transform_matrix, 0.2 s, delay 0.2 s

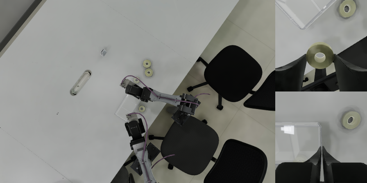R 354 -84 87, 44 5 -90, 16 -99 2, 2. L 202 101 127, 39 -25 -89, -53 -85 0, 59. Camera 261 7 1466, 6 -7 -100, -76 -65 0
right matrix: 0.884 0.155 0.441 0.354 0.148 -0.988 0.051 -0.084 0.444 0.020 -0.896 0.087; gripper: 0.002
left matrix: 0.750 -0.535 0.390 0.202 -0.474 -0.845 -0.247 0.101 0.461 0.000 -0.887 0.127; gripper: 0.059

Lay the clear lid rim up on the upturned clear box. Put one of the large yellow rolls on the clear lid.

right matrix: 0.867 0.136 0.480 0.355 0.122 -0.991 0.060 -0.080 0.484 0.007 -0.875 0.096; gripper: 0.000
left matrix: 0.738 -0.535 0.412 0.206 -0.468 -0.845 -0.258 0.099 0.486 -0.002 -0.874 0.138; gripper: 0.018
